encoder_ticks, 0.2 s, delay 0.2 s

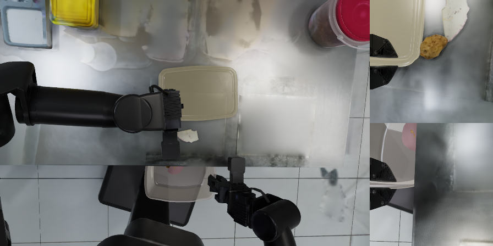R joints 30 -32 19 -119 -50 68 -24, 61 -169 -67, -5 17 -98, 31 -94 -17, 8. L joints -39 41 -85 -112 -52 9 -81, 259 98 25, 1 7 -100, -39 92 7, 13. Camera 281 103 865, -6 -11 -99, 34 -94 8
2393,1683,2270,699,1483,2820,1773,8,1599,2511,1079,779,1459,2148,1124,13

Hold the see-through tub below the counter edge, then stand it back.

2393,1683,2270,699,1483,2820,1773,0,1610,2503,1071,778,1451,2156,1124,0
